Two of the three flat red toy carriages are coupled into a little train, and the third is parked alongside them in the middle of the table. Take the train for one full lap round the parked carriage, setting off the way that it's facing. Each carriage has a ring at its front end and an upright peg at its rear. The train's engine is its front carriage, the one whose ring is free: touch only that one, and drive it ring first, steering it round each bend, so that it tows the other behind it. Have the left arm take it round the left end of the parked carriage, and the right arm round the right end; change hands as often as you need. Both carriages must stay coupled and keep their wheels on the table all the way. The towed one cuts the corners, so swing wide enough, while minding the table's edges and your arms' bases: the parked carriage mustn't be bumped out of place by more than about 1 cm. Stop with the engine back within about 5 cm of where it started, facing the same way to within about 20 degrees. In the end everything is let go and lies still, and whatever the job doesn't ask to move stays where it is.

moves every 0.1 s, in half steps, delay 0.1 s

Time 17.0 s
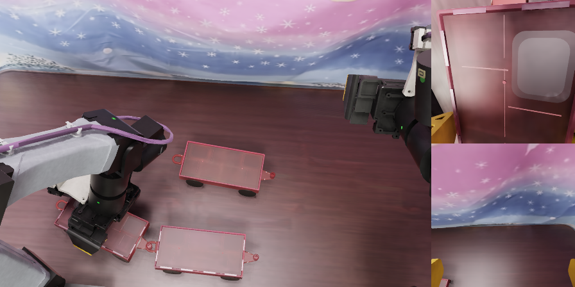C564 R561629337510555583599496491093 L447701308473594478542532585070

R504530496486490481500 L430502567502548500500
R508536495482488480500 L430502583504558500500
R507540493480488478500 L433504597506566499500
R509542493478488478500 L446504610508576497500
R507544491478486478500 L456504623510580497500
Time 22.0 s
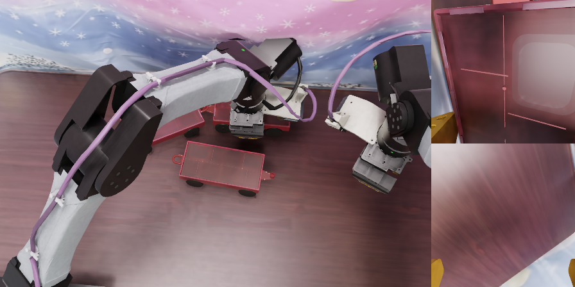C564 R571674335522593528549465579093 L518701369512595530490532406068

R502502496 L525502508501502492500
L518502504501502494500
L512502501
L508502499
L504502500
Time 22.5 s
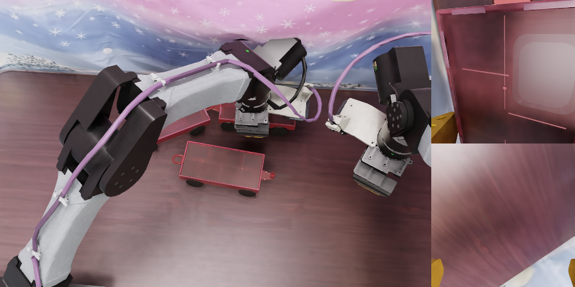C564 R571675333522594525549467580093 L520701370515594531490533406068

hold
hold
hold
hold
hold
L500498500500500500514
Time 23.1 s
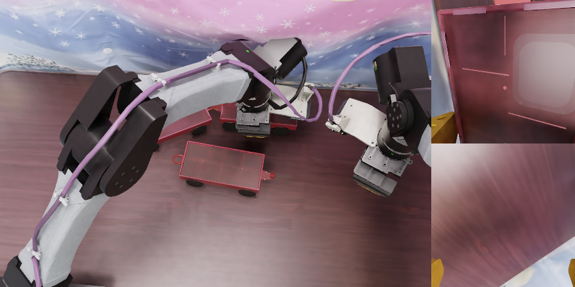C564 R571675333522594525549467580093 L521701370516594531490533406068

L500494500
L500484502502500498500
L501470506506500497495
L503458508508498495512
L501448508510498495514
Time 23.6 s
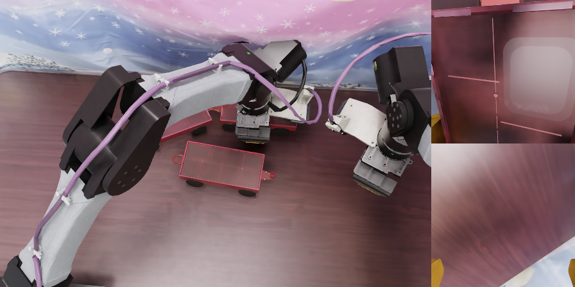C564 R571675333522594525549467580093 L521704369516594529489531405082

L498438504507498493509
L496432498507500493500
L493422493505500493500
L489412489505500493500
L485394485505500493500
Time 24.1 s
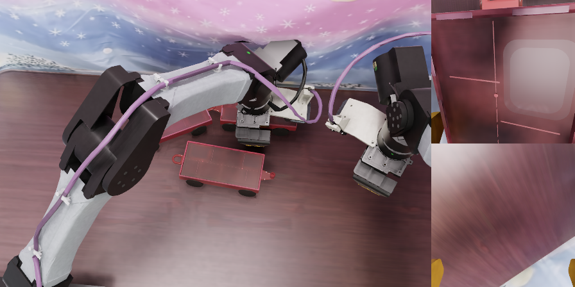C564 R571675333522594525549467580093 L521703369516595528489530405093

L482380484505500491500
L476370478507500491500
L469366475509500493500
R489498509500496500500 L442360465509496493500
R479500514500492498500 L417362454507494493500
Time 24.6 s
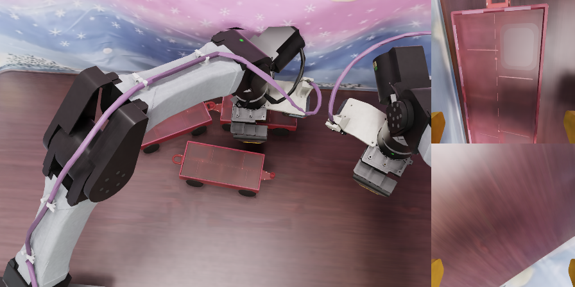C564 R571675334522594525549467580093 L519691365518595527489529405093

R451504531498482498500 L390374446505490493500
R428506543496472496500 L378384446505488491500
R407510555496468498500 L363406451503482492500
R399512560496468498500 L357424452501480492500
R394514565498470498500 L356440450499476492500
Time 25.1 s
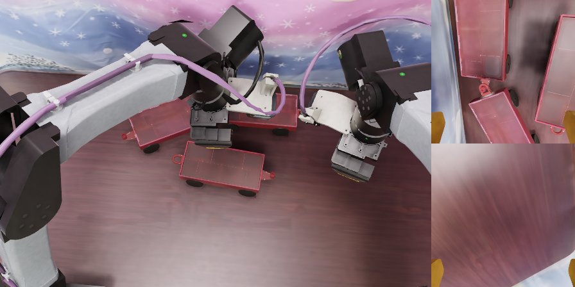C564 R560676341519595525537470588093 L499675354519595527494528404093

R390516567500470500500 L360446449499476492500
R390520567500474502500 L371452454499474492500
R392522567500476504500 L381456459501474490500
R390526569501478506500 L409464469501478492500
R390530567501480506500 L431472475503482494500
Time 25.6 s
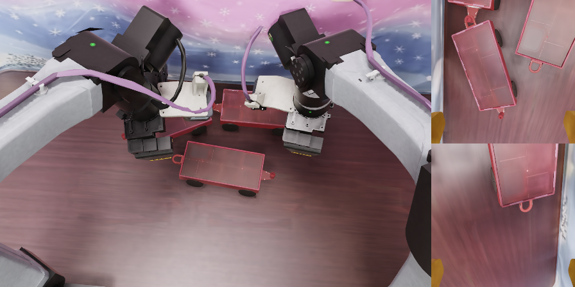C564 R539680355515596525520472594093 L475670346518595526511524404093

R397532558503482506500 L460476484506490495500
R406532549503484506500 L475478488506494497500
R429524535503488506500 L481476492508496497500
R446518527503492506500 L481474494508496497500
R465512515502494504500 L481474494508496497500
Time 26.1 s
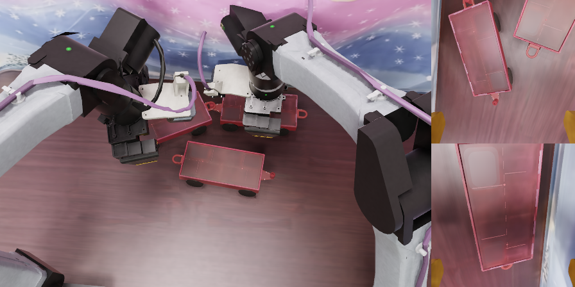C564 R523685366511596526512473596093 L470670345518595525515523404093

R477508508 L481474494508496497500
R480508504 L485478493508496499500
R480508502 L489484495
R480508502 L494496497
R480510502 L496502500
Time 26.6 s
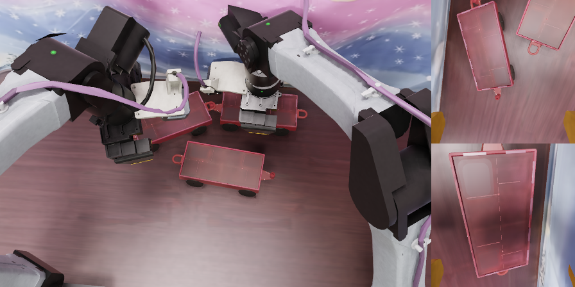C564 R521685367510596527511472595093 L469666344520594529517525405093

R484508502 L496502502
R488506503 L496500502
R494502505 L498500504
hold
hold
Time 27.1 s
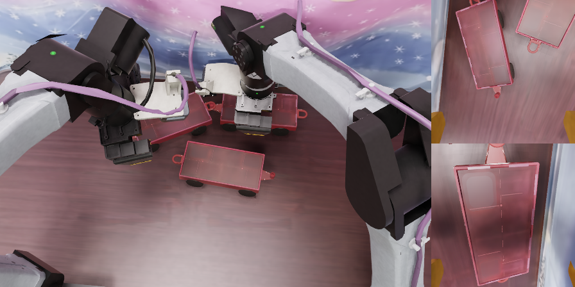C564 R519686367509596527510472596093 L468666344519594529517525405093

hold
hold
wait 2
R498506502500502498500
R497512506501502494500
R499526510501502490500
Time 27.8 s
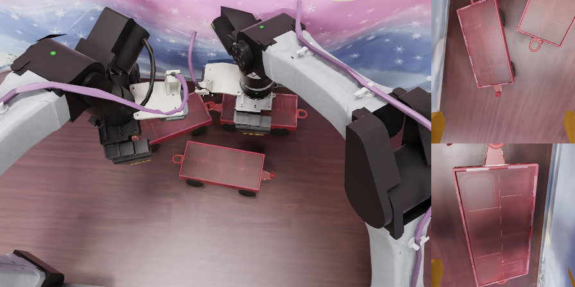C564 R519687368509596527510472596093 L468666344518594529517526405093

R501534512501502488500
R509538513503502486500
R516534517504504483500
R520530518504504483500
R522530516504504482500
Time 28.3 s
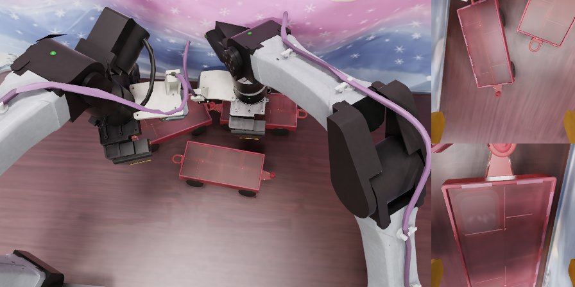C564 R517694369512596525508474596093 L468666344518594529518526405093

R522528516504504483500
R521524514506504483500
R519518512507504485500
R517514510505504487500
R517512506503504488500
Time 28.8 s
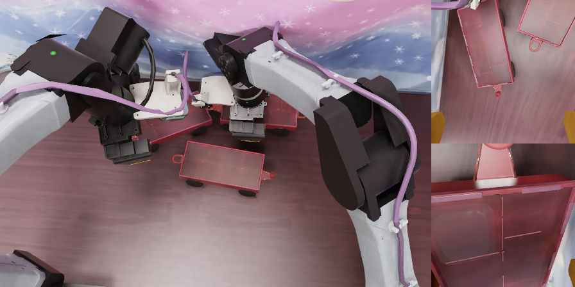C564 R519700371517595525507474596093 L468666344518594529518526405093

R516508502503504490500
R514502503503504492495
R514498503503502492495
R514498503503502492494
R514498503503502492494
